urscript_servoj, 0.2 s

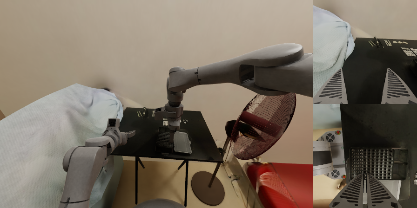R joints 26 -16 -113 -78 46 -59 51, 402 -61 59, 0 0 -100, 99 -12 0, 7. L joints 81 -1 2 -136 1 67 1, 441 216 83, 84 0 -54, 0 -100 0, 119. Base. Camera -117 25 598, 86 0 -50, 0 -100 0
servoj([0.4576, -0.2850, -1.9701, -1.3573, 0.7998, -1.0297, 0.8820]) # right
rq_move(240) # right
servoj([1.4224, -0.0219, 0.0333, -2.3663, 0.0248, 1.1652, 0.0154]) # left
rq_move(3) # left
set_base([0.000, 0.000, 0.0000])

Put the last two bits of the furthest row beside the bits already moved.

servoj([0.4610, -0.2854, -1.9701, -1.3596, 0.8036, -1.0325, 0.8831]) # right
rq_move(255) # right
